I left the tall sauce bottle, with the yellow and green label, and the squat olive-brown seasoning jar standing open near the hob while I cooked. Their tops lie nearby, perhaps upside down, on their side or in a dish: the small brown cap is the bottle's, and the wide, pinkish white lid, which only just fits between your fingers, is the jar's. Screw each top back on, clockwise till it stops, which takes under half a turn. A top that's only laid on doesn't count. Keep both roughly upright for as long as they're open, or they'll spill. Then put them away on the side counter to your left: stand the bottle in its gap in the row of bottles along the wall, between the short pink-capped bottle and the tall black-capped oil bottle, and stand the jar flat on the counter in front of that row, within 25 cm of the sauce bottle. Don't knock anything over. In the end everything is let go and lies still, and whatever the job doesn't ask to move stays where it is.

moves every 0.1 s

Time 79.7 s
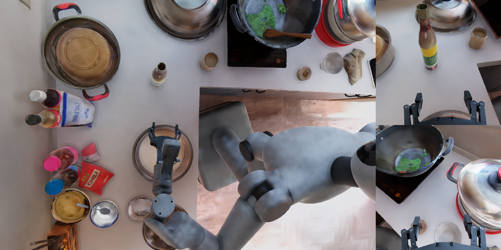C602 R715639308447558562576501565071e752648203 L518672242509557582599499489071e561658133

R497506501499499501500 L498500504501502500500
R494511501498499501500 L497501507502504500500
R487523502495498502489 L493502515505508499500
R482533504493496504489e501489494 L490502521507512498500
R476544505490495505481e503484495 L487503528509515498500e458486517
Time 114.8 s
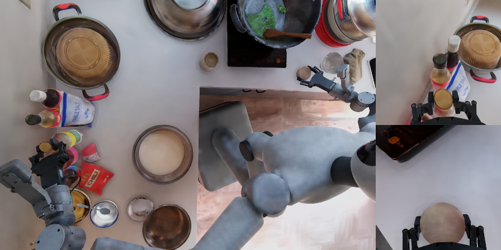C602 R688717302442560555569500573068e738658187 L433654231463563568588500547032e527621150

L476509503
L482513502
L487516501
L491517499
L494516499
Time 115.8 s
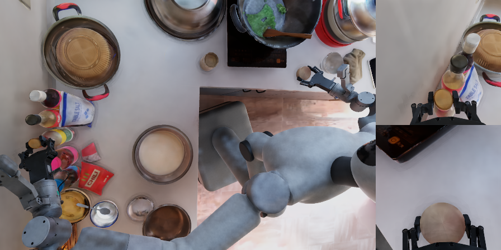C602 R688717302442560555569500573068e738658187 L424662232463562569588500547032e522623158

L500505499
L501505498
L501505498
L501505498
L501504498
L501504498499500499514
L500504498499500499514
L500504498499500500512
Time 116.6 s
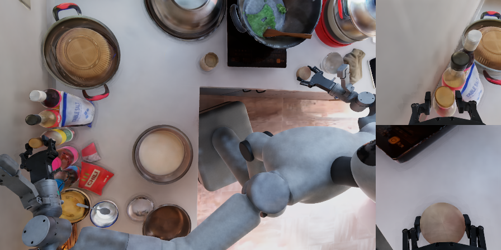C602 R688717302442560555569500573068e738658187 L424663232464564568588500548042e522623158

hold
hold
L499498500
hold
L500495500
L500492501
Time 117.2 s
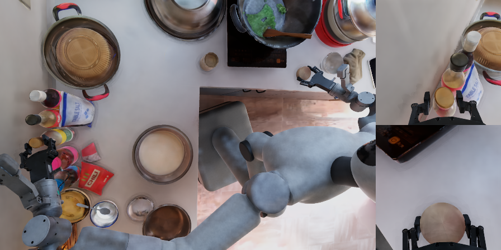C602 R688717302442560555569500573068e738658187 L425662232464563568588500547045e522623158

R501498500 L501487498
R501496500 L502483496
R500489500 L507482488
R499483500 L511483483
R493477500502498503490 L522488482502503497500
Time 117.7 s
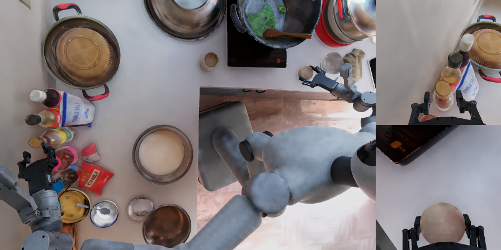C602 R688714301442560555569500572068e738657187 L427655228463563568588500547045e524621154

R489475499502496506490 L532492486503505495500
R482475498503493510490 L543498498505509492506
R476476498504492513490 L553501511508512489506
R473479498504491515490 L555504519509514488509
R471481497505490516490 L554504521509514488506
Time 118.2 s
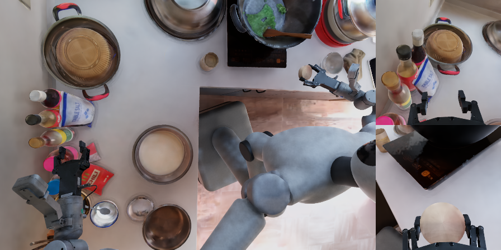C602 R677702299423542548557511582068e738660189 L454653231491557582594477526053e532619145

R472481498505490515490 L554504523509514487508
R472481498504490515490 L555504523509514487506
R470480497504490517490 L557505524509515487509e503496498
R469479497505490518490 L561505525510516487506e501496500
R469478497506490516490 L562508523508515485509
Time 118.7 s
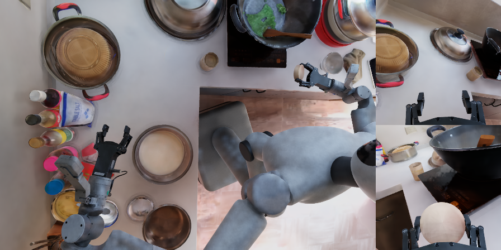C602 R662693297407514535537518591068e737668196 L484654243527539588588452494066e532619144

R469477497507491515490 L562506524507515484506
R469476498508493513490 L560503524505514483500
R469475499509496511490 L558503524502513482500
R469474499512498509490 L557502523500513481500
R469473499513499508490e491513509 L559502524499513480500
